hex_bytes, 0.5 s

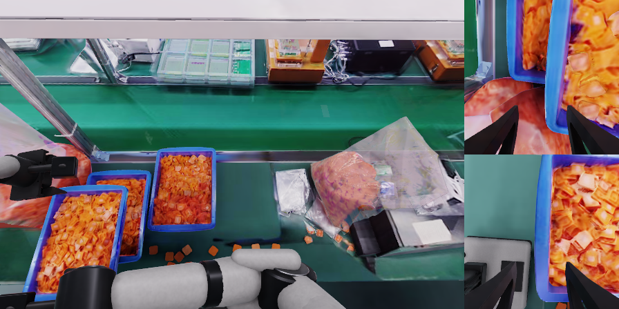R -286 565 -2, -48 88 4, -8 -9 99, 45. L -402 566 239, 18 96 20, 11 18 -98, 44. Camera 753, 1 87 49, 100 -1 0

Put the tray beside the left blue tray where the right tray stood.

77A7CA8A38008008007F47ED8468D2800800800816
